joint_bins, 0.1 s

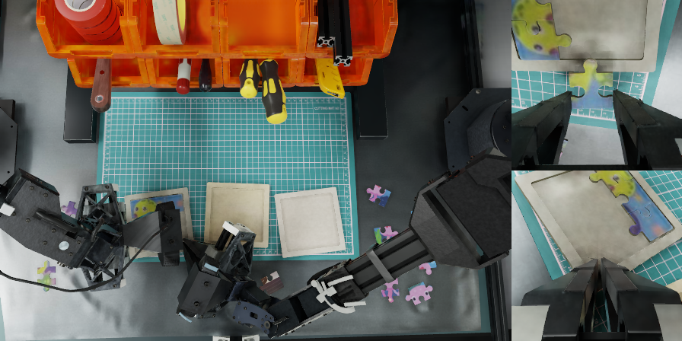R joints 34 45 -7 -73 57 101, -164 76 18, 52 67 -53, 85 -45 26, 0. L joints -31 8 32 5 55 -39, -144 195 31, 10 4 -99, -99 -9 -10, 28. Camera -186 -10 790, 19 -3 -98, -2 -100 3

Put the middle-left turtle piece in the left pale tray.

128 128 128 128 128 128 0 129 130 126 128 128 128 108
